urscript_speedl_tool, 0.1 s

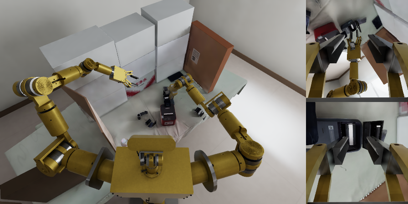R 129 1156 871, -9 89 44, -19 -45 87, 36. L -131 866 769, 57 75 33, 7 -44 89, 44. Camera 1255, -1 83 56, 100 1 0

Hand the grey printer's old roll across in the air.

speedl(in_tool([0.011, 0.054, -0.048, -0.22, 0.02, 0.03]), a=5) # right
rq_move(255) # right
speedl(in_tool([0.000, 0.000, 0.000, 0.00, 0.00, 0.00]), a=5) # left
rq_move(128) # left
